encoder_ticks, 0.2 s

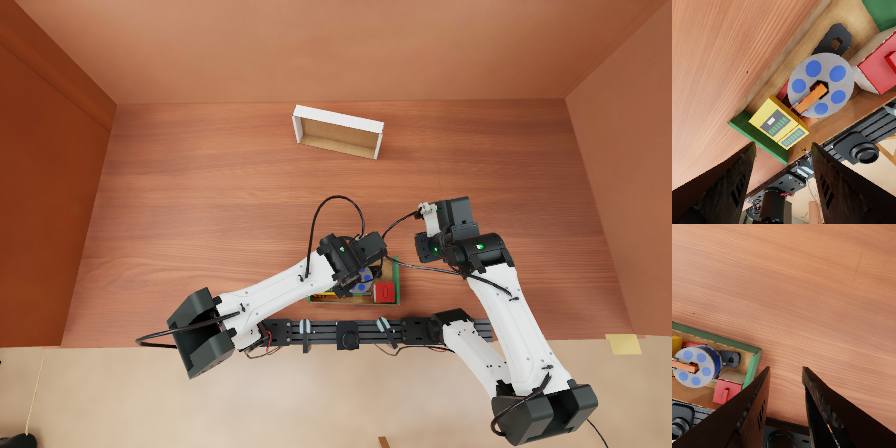R joints 12 61 50 -60 -1 -3, 218 -202 143, 31 8 -95, 24 -97 0, 34. L joints -61 89 66 -68 -4 -9, 142 30 111, 6 5 -100, -77 -63 -8, 57. Camera 39 25 878, 30 0 -95, -1 -100 0
2180,2741,2617,1366,2034,2016,34,1354,3062,2803,1275,1997,1943,57

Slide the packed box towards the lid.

2294,2732,2568,1356,2090,2221,27,1371,3012,2762,1294,1991,1866,51
